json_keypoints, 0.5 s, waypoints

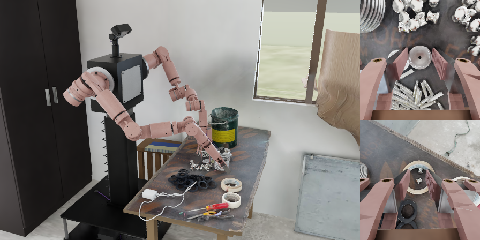R 630 -147 106, 51 30 -80, 51 -86 0, 27. L 456 87 16, 12 -8 -99, -96 -28 -9, 41. Camera 939 -1676 929, -32 88 -34, 94 34 0
{"right": {"points": [568.2, -183.8, 202.1, 617.7, -126.9, 105.8, 641.9, -167.7, 105.8]}, "left": {"points": [442.2, 96.3, 135.2, 427.3, 78.0, 13.6, 485.5, 95.0, 19.2]}}

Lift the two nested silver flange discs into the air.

{"right": {"points": [570.0, -184.9, 203.9, 619.6, -129.2, 107.1, 642.9, -169.0, 107.1]}, "left": {"points": [420.5, 97.4, 134.1, 408.3, 79.7, 12.9, 461.1, 95.1, 17.9]}}
